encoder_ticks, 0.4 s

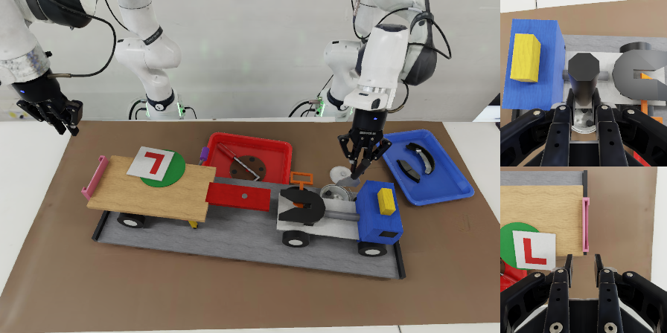R joints -5 -2 -3 -88 0 87 1, 540 -478 387, 0 -1 -100, -15 -99 1, 28. L joints -14 -12 -7 -124 7 144 -15, 598 245 291, 50 -5 -86, -12 -99 -1, 20. Camera 1029 -78 907, -58 5 -81, 4 100 3
1989,2027,2015,1041,2044,3041,2063,28,1892,1916,1963,638,2124,3692,1875,20

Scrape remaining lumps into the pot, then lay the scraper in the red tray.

1989,2027,2015,1041,2044,3041,2063,28,1891,1916,1963,643,2117,3681,1882,0
